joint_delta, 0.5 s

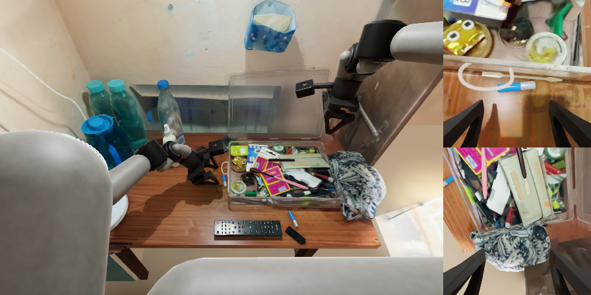R joints -80 47 -77 -88 15 45 -66, 526 -233 242, 0 0 -100, 96 -26 0, 62. L joints -15 39 -31 -98 -4 14 -61, 503 78 44, 4 -66 -75, -100 -6 0, 63. Torso joints 705. Base. Camera 65 61 619, 70 -1 -72, -1 -100 0

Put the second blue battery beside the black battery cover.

R500500500500500500500499 L513474524547510436499501
